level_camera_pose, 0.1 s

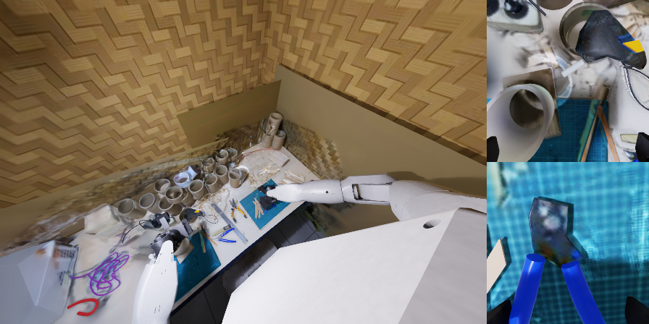R 161 929 298, 0 100 4, 85 -2 52, 72. L -312 716 95, -24 91 34, 81 0 58, 89. Base. Head -35 56. Camera 944, 0 82 57, 100 0 0
R540732324500600504585498552072 L422679274476591534581500558089 B500500500 E500500

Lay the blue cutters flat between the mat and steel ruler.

R540732324499600503586499551066
